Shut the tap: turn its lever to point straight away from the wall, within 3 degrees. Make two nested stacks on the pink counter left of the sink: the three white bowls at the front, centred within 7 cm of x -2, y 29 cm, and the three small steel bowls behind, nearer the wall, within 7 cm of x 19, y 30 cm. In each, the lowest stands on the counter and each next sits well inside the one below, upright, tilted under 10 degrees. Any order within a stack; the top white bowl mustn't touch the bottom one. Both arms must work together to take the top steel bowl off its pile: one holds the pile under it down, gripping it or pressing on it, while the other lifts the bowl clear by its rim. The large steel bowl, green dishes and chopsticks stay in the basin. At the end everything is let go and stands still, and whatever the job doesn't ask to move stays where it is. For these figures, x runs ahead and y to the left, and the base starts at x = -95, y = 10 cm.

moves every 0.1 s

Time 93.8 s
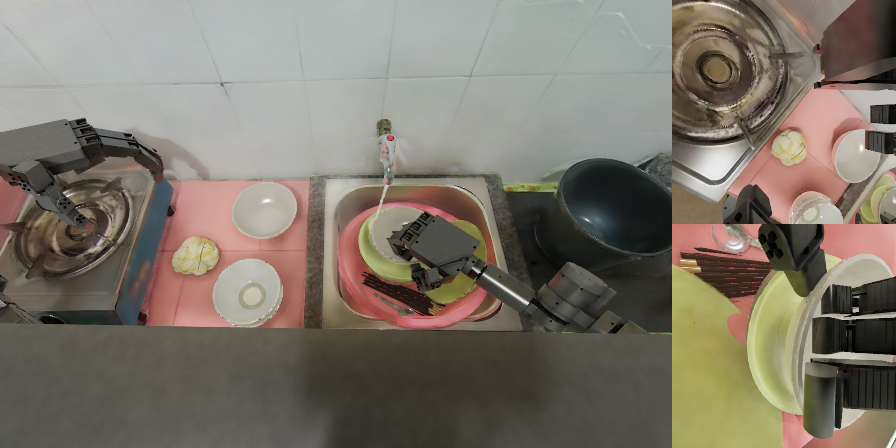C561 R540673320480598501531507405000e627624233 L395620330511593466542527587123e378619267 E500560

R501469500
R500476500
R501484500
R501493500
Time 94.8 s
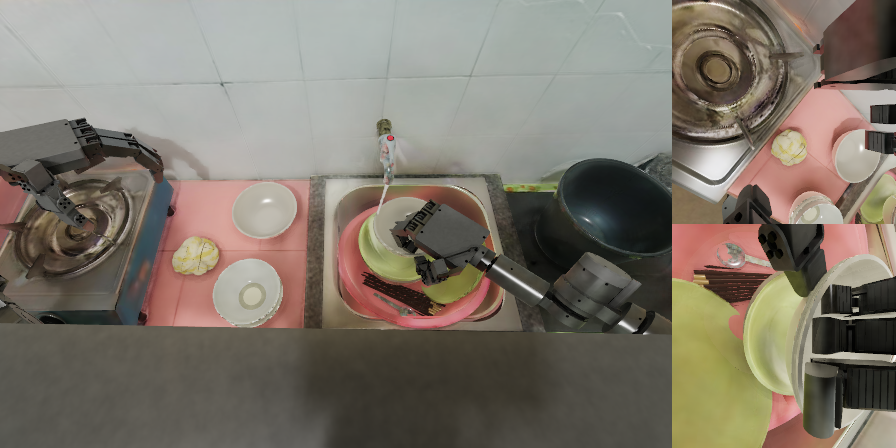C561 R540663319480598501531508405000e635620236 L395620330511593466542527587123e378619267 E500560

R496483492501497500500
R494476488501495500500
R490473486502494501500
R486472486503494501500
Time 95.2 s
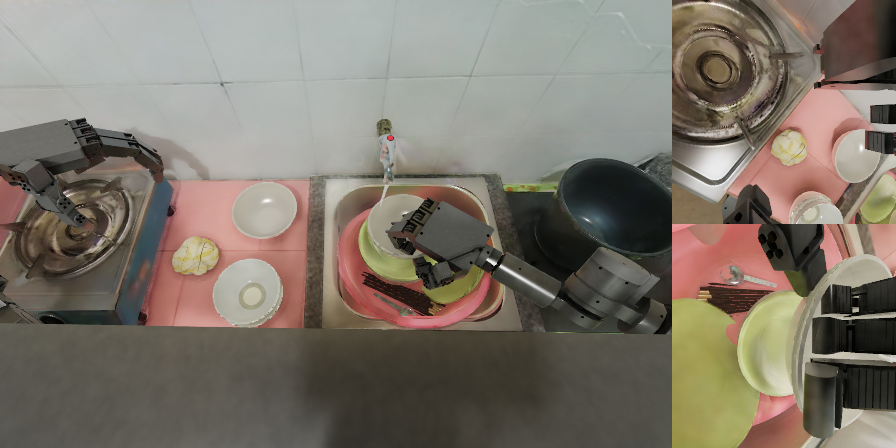C561 R536652314479598502538510408000e640617241 L395620330511593466542527587123e378619267 E500560

R475477489502494500500
R466482492502494500500
R458488496502494501500
R452492498501494501500
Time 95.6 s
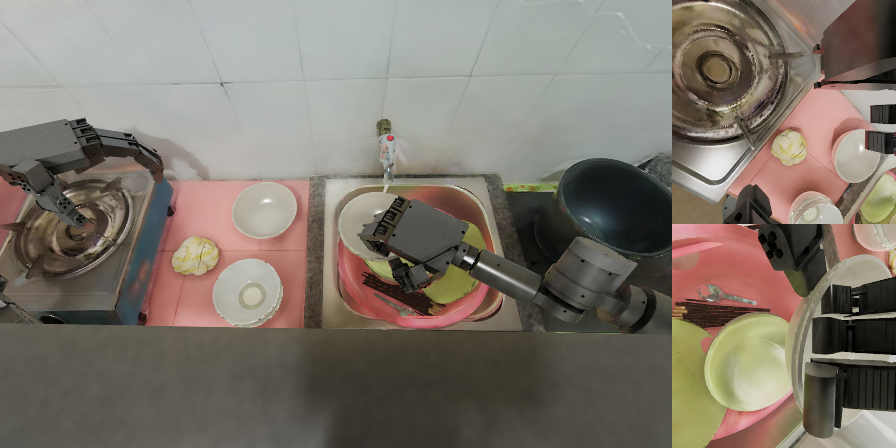C561 R520646311479598503547512412000e635617252 L395620330511593466542527587123e378619267 E500560

R450492499502495501500
R449492500502495501500
R452494504501495501500
R455495508501496501500
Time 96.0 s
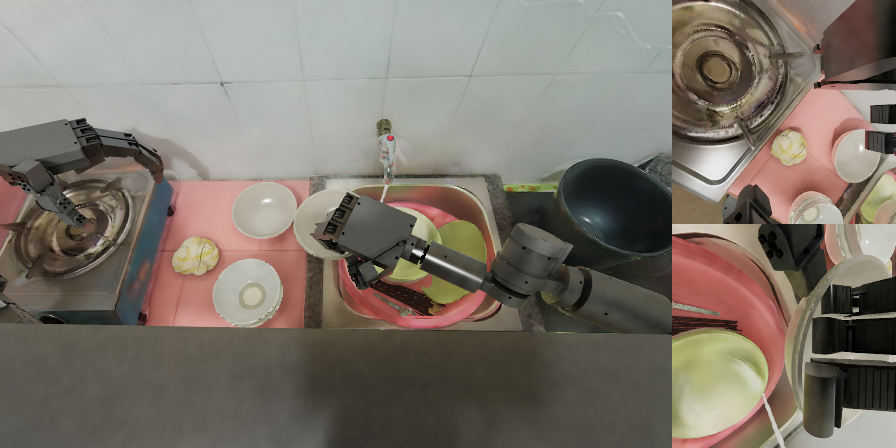C561 R499644312478597503553515416000e619619264 L395620330511593466542527587123e378619267 E500560

R458497514501497500500
R460498519501497500500
R462499522
R463499523500498501500
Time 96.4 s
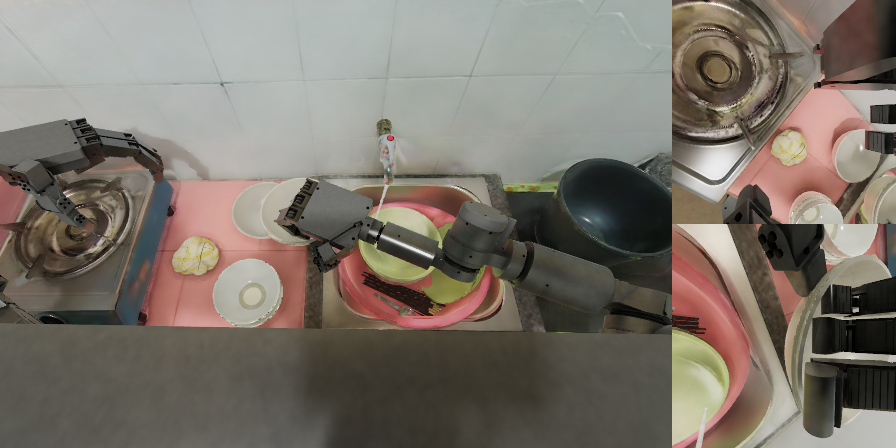C561 R483644321478597502556515418000e603617273 L395620330511593466542527587123e378619267 E500560

R463499522
R463499522
R467499520500498500500
R471499517
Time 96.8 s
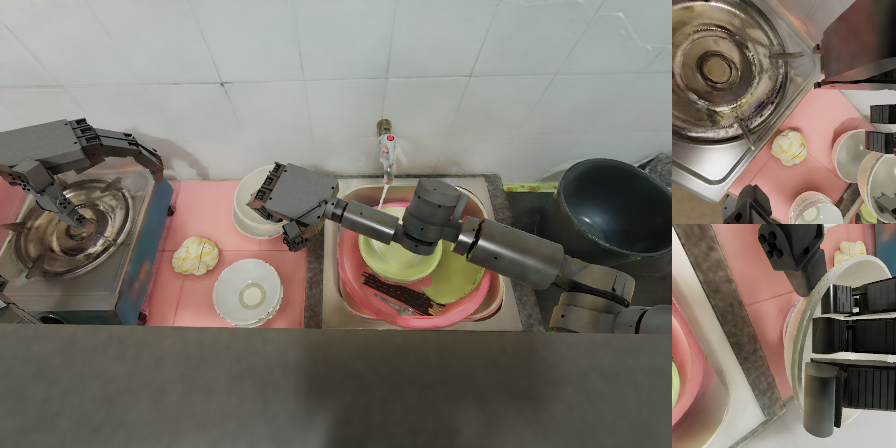C561 R468645331477597501557514419000e587612278 L395620330511593466542527587123e378619267 E500560

R479499512
R486499506
R494499503
hold
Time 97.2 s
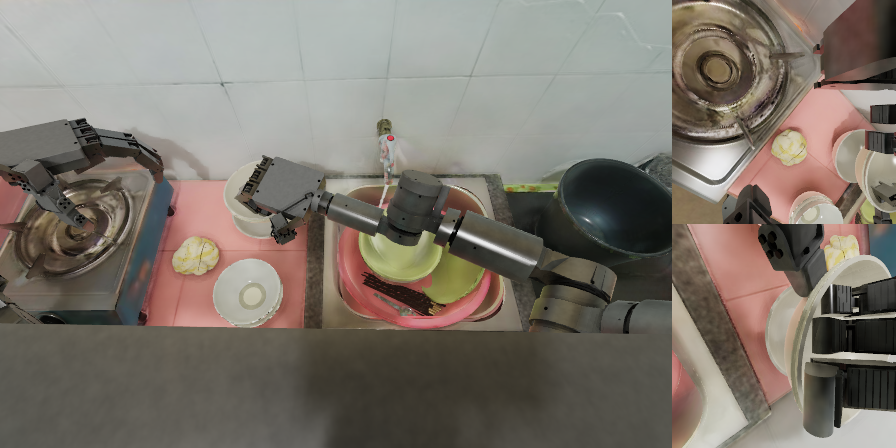C561 R464645333477597501558515420000e579609279 L395620330511593466542527587123e378619267 E500560

hold
hold
R498505500501499501500
R497510500
R494517500501500502500
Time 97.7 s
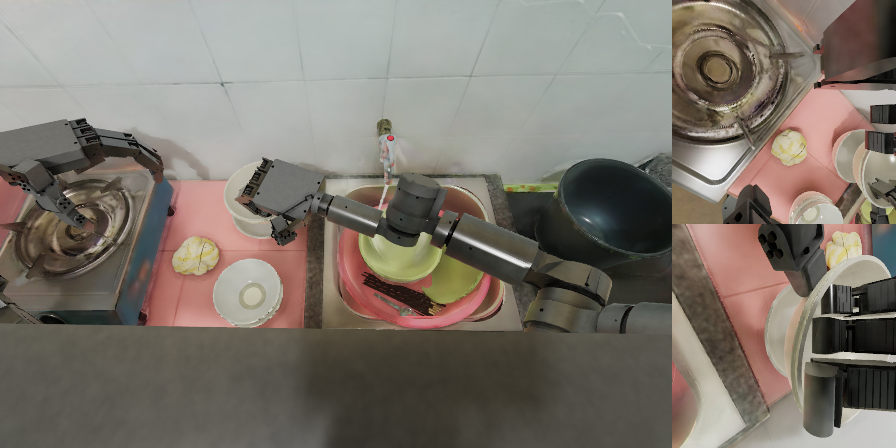C561 R463647334476597503558517420000e576609277 L395620330511593466542527587123e378619267 E500560

R492524500502500503500
R493523498
R494519496500500502500
R497514499
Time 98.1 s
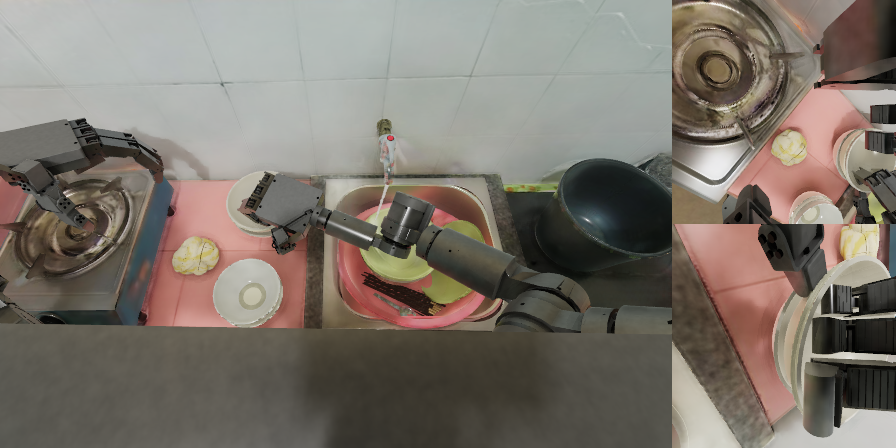C561 R461658334474596505557520420000e567607273 L395620330511593466542527587123e378620267 E500560

R497510498
R498506498
R499506500
R499501500500500500514
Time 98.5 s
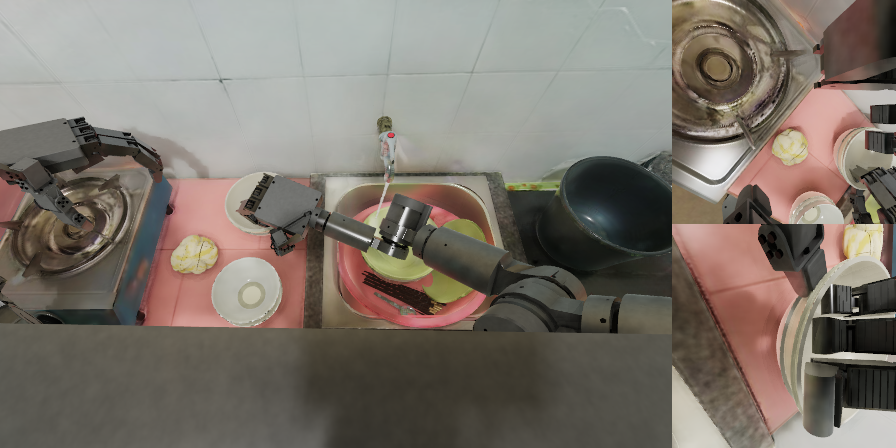C561 R457656332472596505559521422002e562602275 L392619327512593465540527587123e376618264 E500560

R501498500500500500509
R501497499500500500511e496485503
R501497500500500500507e492477506
R499492499499500500512 L500497500
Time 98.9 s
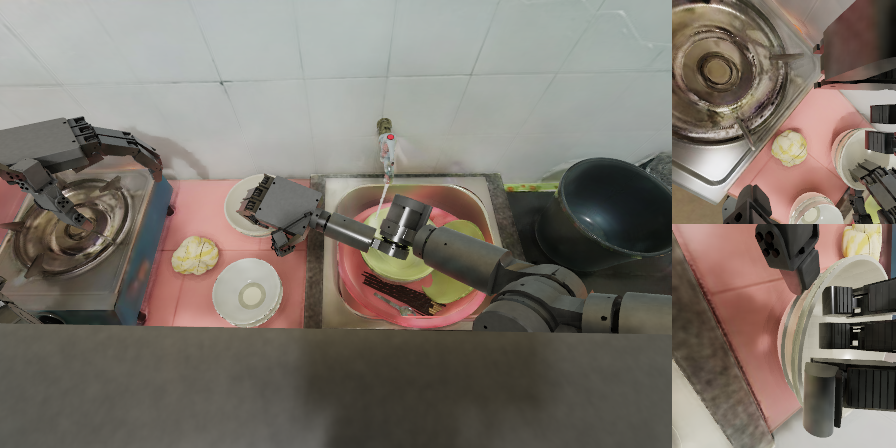C561 R460656334472596506557521421017e564603275 L395619330510594466542527587123e378619267 E500560

R500494500500500500510
Re500499498
Re496494500
hold
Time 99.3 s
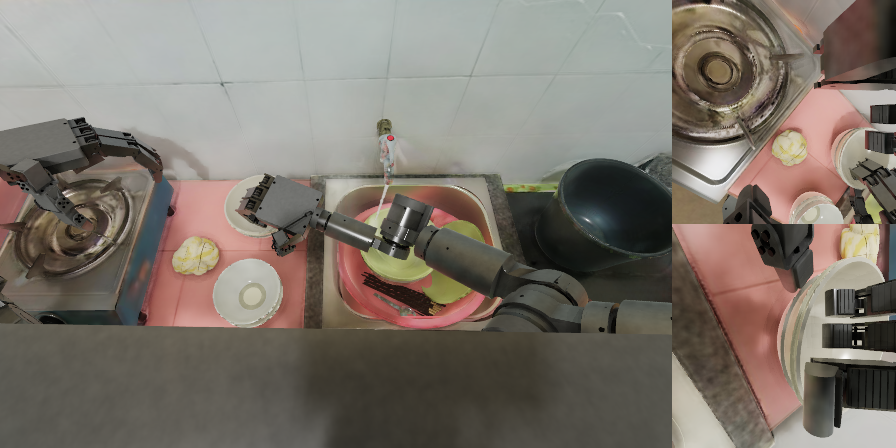C561 R461657334473596505557520421023e566605274 L395620330510594466542527587123e378619267 E500560

hold
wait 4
R500495500
R500491500
R501484501
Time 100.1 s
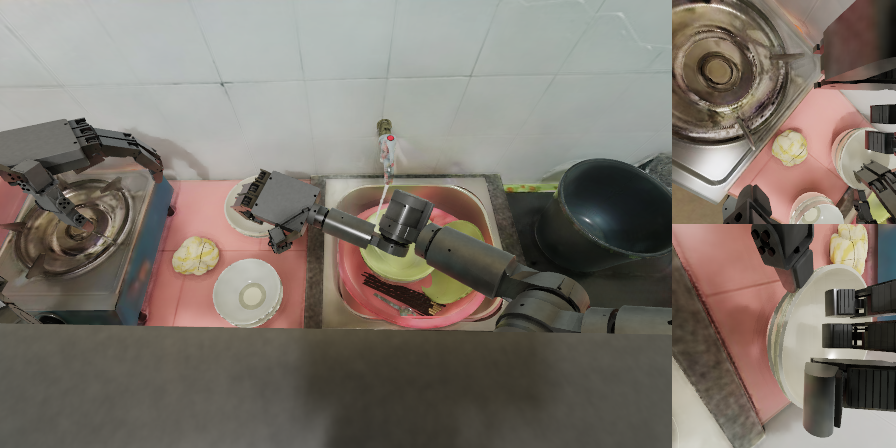C561 R460653334472596505558521421023e568607273 L395620330510594466542527587123e378619267 E500560

R501478500
R501478500
R501478501
R501483501
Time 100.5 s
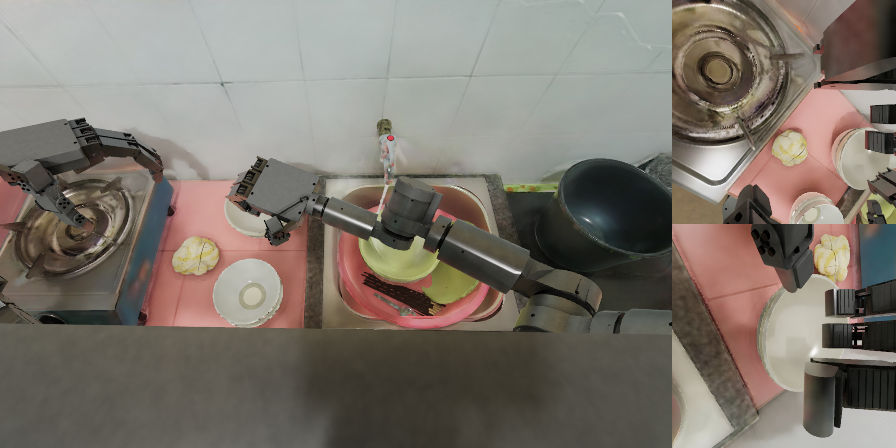C561 R460644334472596505557521421023e574610275 L395620330510594466542527587123e378619267 E500560

R500488501
R500494500
hold
hold
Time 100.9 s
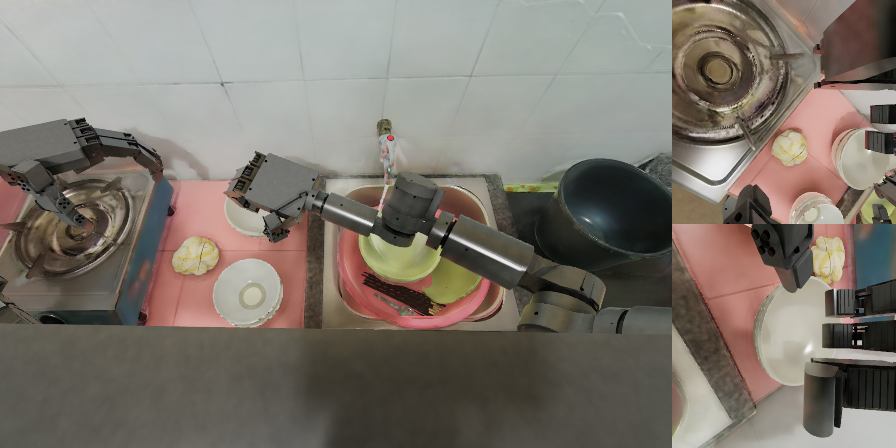C561 R460641334472596506557521421023e575610276 L395620330510594466542527587123e378619267 E500560

hold
hold
hold
hold
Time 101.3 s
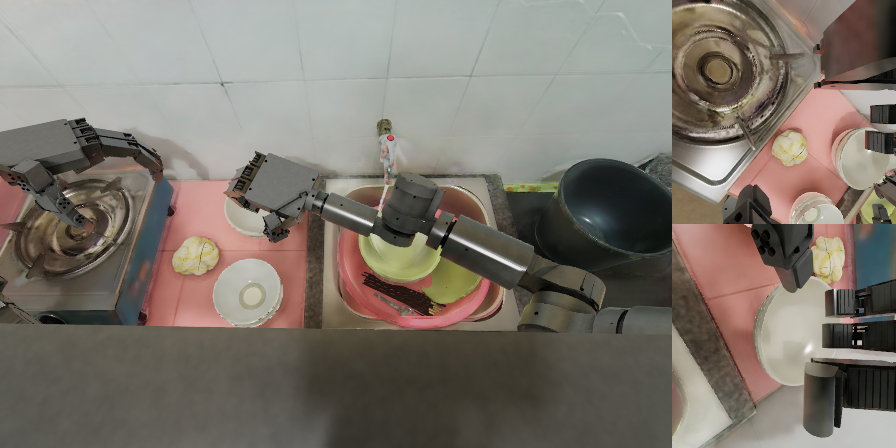C561 R460641334472596505557521421023e575610276 L395620330510594466542527587123e378619267 E500560

hold
hold
hold
hold
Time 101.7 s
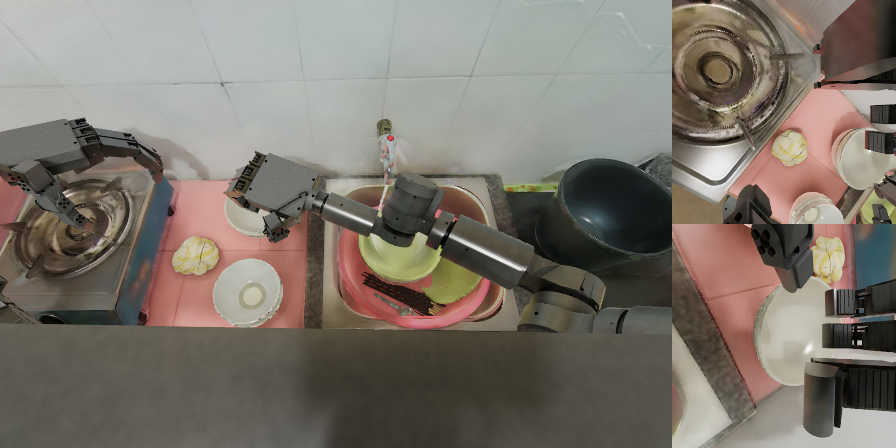C561 R460641334472596505557521421023e575610276 L395620330510594466542527587123e378619267 E500560

hold
hold
hold
hold
